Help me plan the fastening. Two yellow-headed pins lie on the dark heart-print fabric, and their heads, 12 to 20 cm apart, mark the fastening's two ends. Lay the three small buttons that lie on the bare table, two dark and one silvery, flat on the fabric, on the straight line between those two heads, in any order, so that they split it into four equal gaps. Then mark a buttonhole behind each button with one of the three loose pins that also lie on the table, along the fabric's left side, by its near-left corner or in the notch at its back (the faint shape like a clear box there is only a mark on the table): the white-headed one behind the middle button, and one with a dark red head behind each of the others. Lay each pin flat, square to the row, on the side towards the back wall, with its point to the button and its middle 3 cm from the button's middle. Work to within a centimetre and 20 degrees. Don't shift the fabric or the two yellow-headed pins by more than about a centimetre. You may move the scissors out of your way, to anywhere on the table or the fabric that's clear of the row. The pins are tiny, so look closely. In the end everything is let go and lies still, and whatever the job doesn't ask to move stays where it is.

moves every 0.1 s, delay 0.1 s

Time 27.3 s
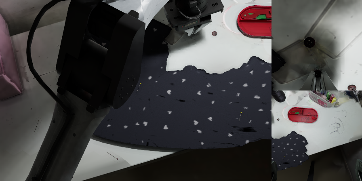C568 R570602319500588547600500501098 L511678355501600498595500531009

L497491501
L497480501
L497467497
L499454496
L501458498504500499500
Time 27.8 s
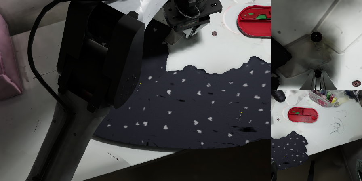C568 R570602319500588547600500501098 L510676353498600495595503532009

L502465501505500499500
L504471503506500498500
L506471506507500497500
L507473508508500497500
L507472509508500497500
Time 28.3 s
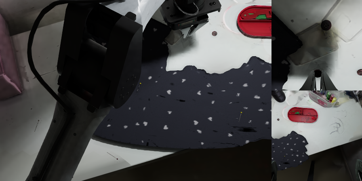C568 R570602319500588547600500501098 L509673351496600492595506531009

L506475509508500497500
L504479507506500498500
L502485503504500498500
L502492502
L501498500
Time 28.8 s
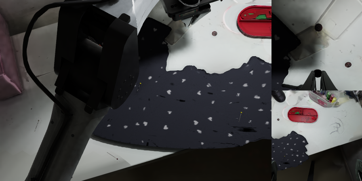C568 R570602319500588547600500501098 L510666354499600498595501532009

L501504499
L501506499
L500506499
L500505499
L500505499
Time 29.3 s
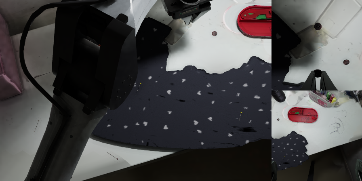C568 R570602319500588547600500501098 L510666354499600498595501532009

L501503500
L501502500
L501502500
L501502500
L501502501
L500502501
hold
L501502501
L501502501
L500495494500507500500
L500489486500515500500
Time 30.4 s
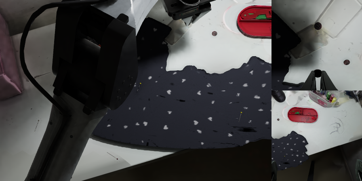C568 R570602319500588547600500501098 L510666354499600498595501532009

L499488471500521501500
L499480460501524500500
L501475467504521497500
L503476470506520496500
L502485470505519496500
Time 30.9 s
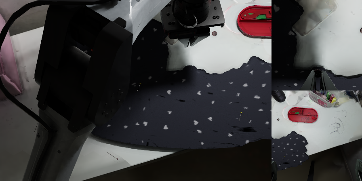C568 R570602319500588547600500501098 L509665340496600494599504511009

L499493466503519498500
L500497462503520498500
L501498463504520497500
L500497466504518497500
L501495479504514497500
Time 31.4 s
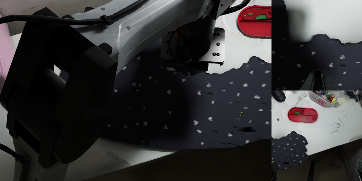C568 R570602319500588547600500501098 L508665324496600495599503489009

L501499486504514497500
L500504489503514497500
L497507487502515498500
L498504488502514498500
L500502493503510497500
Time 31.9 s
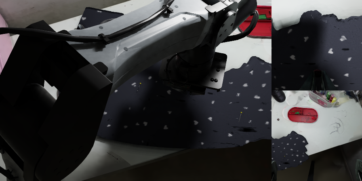C568 R570602319500588547600500501098 L508668317496600496596503474009

L501501498503507497500
L500501500503505497500
L499502500502504498500
L498504499502503499500
L498504498
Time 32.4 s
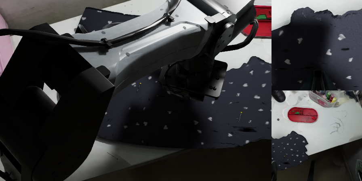C568 R570602319500588547600500501098 L509671317498600497595501469009

L497503498
L497501497
L497500498
L496499497
L496499497
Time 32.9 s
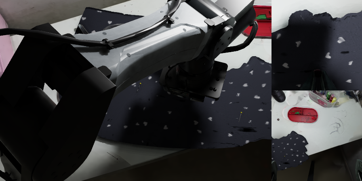C568 R570602319500588547600500501098 L509672317499600498595501468009

L496499497
L496498497
L498496499
L500496500
L501496501
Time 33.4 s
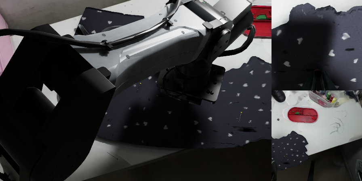C568 R570602319500588547600500501098 L508673316498600498594502467009

L501498501
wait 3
L502502501
L503505502
L503505503
L504507503
L504509503
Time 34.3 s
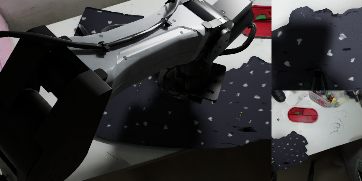C568 R570602319500588547600500501098 L509672316499600499594501466009

L503509502
L503509502
L502509501
L501509501
L501509501
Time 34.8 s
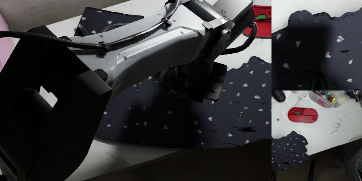C568 R570602319500588547600500501098 L509672317499600500594500466009

L501509501
L501508501
L501506501
L502501502
L502498502
L501498501
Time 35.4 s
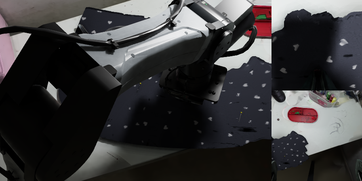C568 R570602319500588547600500501098 L509675317498600498594502466009

hold
hold
hold
L499501499499500500516
L499501499499500500516
L499501499499500500511
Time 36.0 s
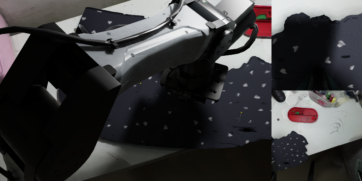C568 R570602319500588547600500501098 L510674317498600499594501466019

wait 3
L500487499
L500473499
L501465507504497498500
L500462514508494497500
L497465525510492496500
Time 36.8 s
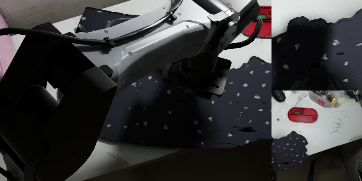C568 R570602319500588547600500501098 L511670318499600500594501466025

L496465536512490496500
L495469540512490496500
L493474543512491497500
L493481544511492498500
L494485545511492499500
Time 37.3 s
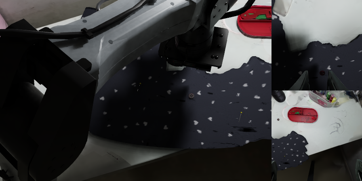C568 R570602319500588547600500501098 L510661330503599510597500475025

L493491548510492500500
L493496549510492500500
L494497549510492500500
L494498550511493500500
L495499552512493499500
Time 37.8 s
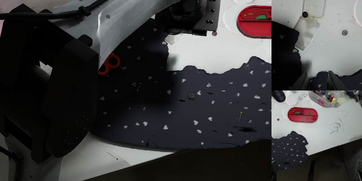C568 R570602319500588547600500501098 L509659345503598520599500484025

L496500551512493499500
L496507547514492499500
L497512541515491500500
L498510529513492500500
L498515519509494500500
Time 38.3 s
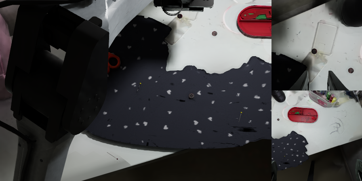C568 R570602319500588547600500501098 L508661362502595532600501492025

L497518512506496500500
L497520509504497500500
L498519508503497500500
L498515508503497500500
L498513508503497500500
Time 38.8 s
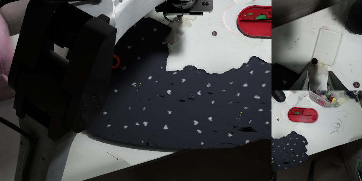C568 R570602319500588547600500501098 L508667364501593536600501494025

L497512507503497500500
L497513506503497500500
L496514505503498500500
L497512505502498500500
L497508506502498500500
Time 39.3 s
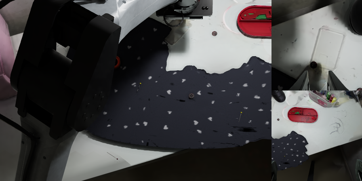C568 R570602319500588547600500501098 L508671364501593536600501495025

L498505507503498500500
L498503507503498500500
L497503506503498500500
L496503505502498501500
L496503505502498501500
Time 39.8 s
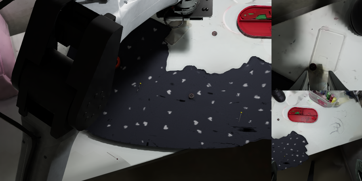C568 R570602319500588547600500501098 L508672364502593537600500495025

L496503504
L497503503
L497502502
L498501501
hold
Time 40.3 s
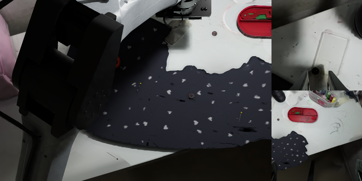C568 R570602319500588547600500501098 L507673366500592539600501496025

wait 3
L500504500
L499508500
L499508500
L498509500
L499508502
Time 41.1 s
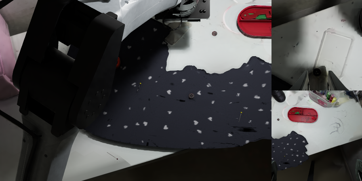C568 R570602319500588547600500501098 L506675365500592538600502497025

L499507502
L500507502
L500508501
L501506501
L501503501
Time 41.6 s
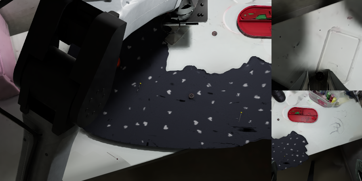C568 R570602319500588547600500501098 L506677365500592538600502497025

L501503500
L501503500
L500503499
L500503499
L500503499
L500503499
L500503499
L500503499
L500503499
L500503499
L500503499
L500503499
L500503499
L500503499499500500482
L500503499499500500482
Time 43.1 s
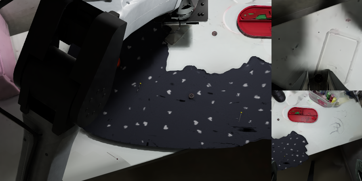C568 R570602319500588547600500501098 L506677366501592539600501497021

L499503498499500501491
L499503497
L499503497
L499503497
L499492497
L499481497
L498467493
L498454489
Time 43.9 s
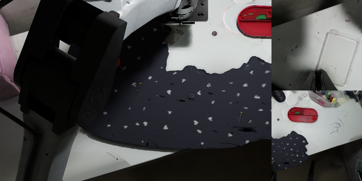C568 R570602319500588547600500501098 L506677366500592538600502497009

L501454493
L503455498504500497500
L506455503506500496500
L508456505507500495500
L508457506507500495500
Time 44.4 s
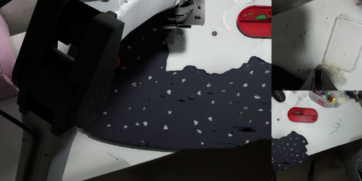C568 R570602319500588547600500501098 L503677362496594533600505497009

L509457506507500495500
L508461507507500495500
L506470505506500496500
L502486501503500498500
hold
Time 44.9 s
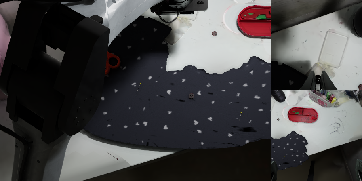C568 R570602319500588547600500501098 L505665364500592539600501497009

L500507498
L500508498
L500508498
L500508498
L500508498
L500508498
L500507498
L499507498
L499507499
L499506499
L499505500
L500503500
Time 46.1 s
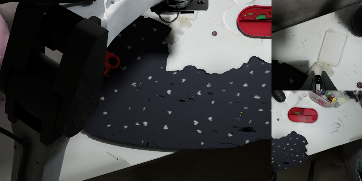C568 R570602319500588547600500501098 L505665364500592539600501497009

hold
hold
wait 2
L499492493500503500500
L498484485500507500500
L496482471500510500500
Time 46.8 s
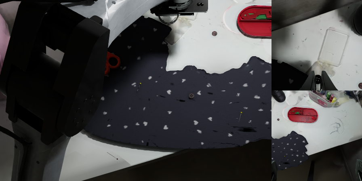C568 R570602319500588547600500501098 L505667363499593537600502497009

L496472463502511498500
L499465466505511496500
L501466468506511495500
L501474467506510496500
L498483461504510497500
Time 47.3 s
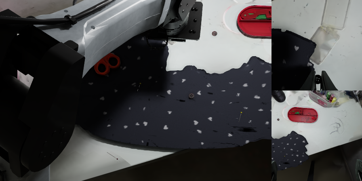C568 R570602319500588547600500501098 L501665348502594535599503487009

L500484472504508497500
L500486474505508496500
L500488473505508496500
L498492465504509497500
L501489474504508497500
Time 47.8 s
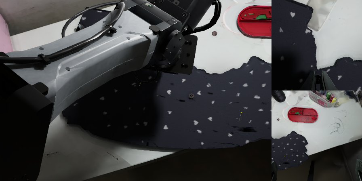C568 R570602319500588547600500501098 L499666332505594534598503478009

L502493482505509496500
L502497487505509496500
L501502486504509496500
L504496492504508496500
L507495499504506496500
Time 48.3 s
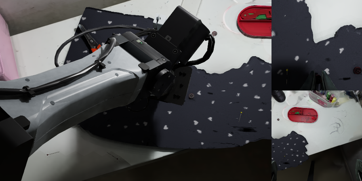C568 R570602319500588547600500501098 L496670322507594533596503471009

L507495504505504495500
L506497504504503496500
L504498502503503497500
L505498503503503497500
L504500502503503498500
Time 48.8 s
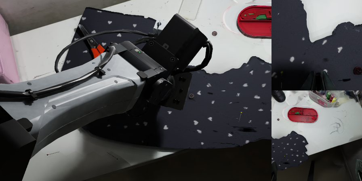C568 R570602319500588547600500501098 L497672322510593535595502469009

L503503501502503499500
L503505501501503499500
L502504501
L502501501
L502498501
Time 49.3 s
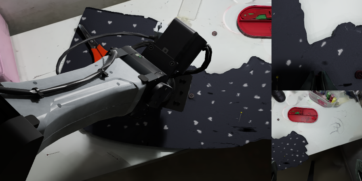C568 R570602319500588547600500501098 L498674323511593536595501468009

L502497501
L502497501
L502497501
L501498501
L501498501
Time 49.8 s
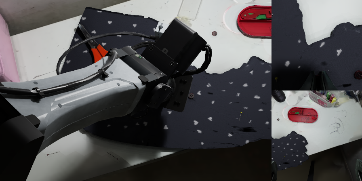C568 R570602319500588547600500501098 L498674323512593536594501467009

L500498501
L500498500
L500498500
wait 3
L500498500
L500498501
L500498501
L500498501
L501498500
L501498500
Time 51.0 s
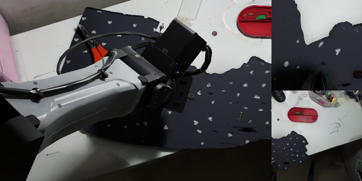C568 R570602319500588547600500501098 L498674323512593536594501466009

hold
hold
hold
L500500501500499500516
L500500500500499500516
L500500500500500500511
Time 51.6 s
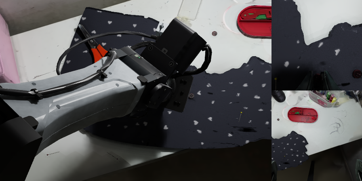C568 R570602319500588547600500501098 L498674323513592536594500466019

hold
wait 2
L500486500
L500472501
L503467505499507501500
L509466511497514501500
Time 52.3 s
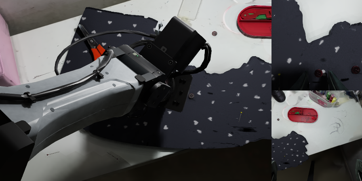C568 R570602319500588547600500501098 L498670322513592536594500465025

L515476517494520503500
L518484522492523505500
L514498514492519506500
L515505513491519507500
L516507514490520508500
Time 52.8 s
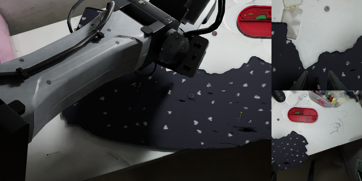C568 R570602319500588547600500501098 L506659332520592533586500449025

L518504519492518506500
L520505523493518505500
L519507522492519506500
L518509520492518506500
L518513521492519506500
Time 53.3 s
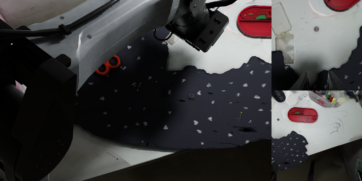C568 R570602319500588547600500501098 L516657343521595525574501433025

L517516519491520507500
L516517517491518507500
L512524512491520507500
L505529504490521509500
L501527499491517507500
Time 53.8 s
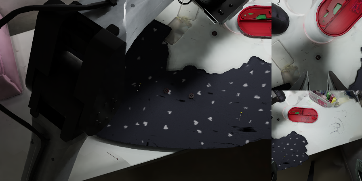C568 R570602319500588547600500501098 L525658354521596519560503420025

L498528496492512506500
L494527492493507504500
L496526494494504502500
L497527495495503502500
L498527496495502501500
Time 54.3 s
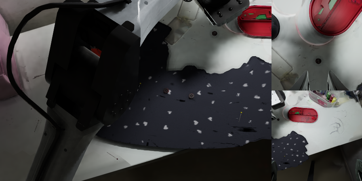C568 R570602319500588547600500501098 L525664354517598512549502413025

L499525498496502501500
L499525499496502500500
L499525498496502501500
L498525498496502501500
L498522498496501501500
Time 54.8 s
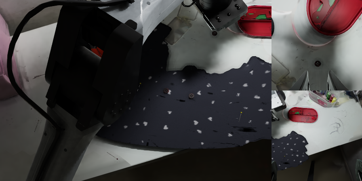C568 R570602319500588547600500501098 L525667354517598512549502413025

L498520497496501501500
L498518497496501501500
L498518497495501501500
L498517497495501501500
L498516497496501501500
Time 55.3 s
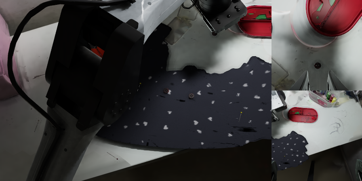C568 R570602319500588547600500501098 L525669354517598511549501413025

L498511498497501501500
L499503499
hold
hold
hold
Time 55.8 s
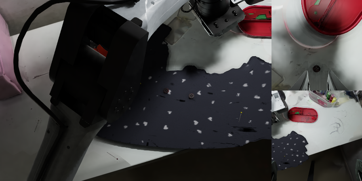C568 R570602319500588547600500501098 L525673353516598508548499412025

L499504500
L499507501
L499508501
L499510502
L500511502
L500511501
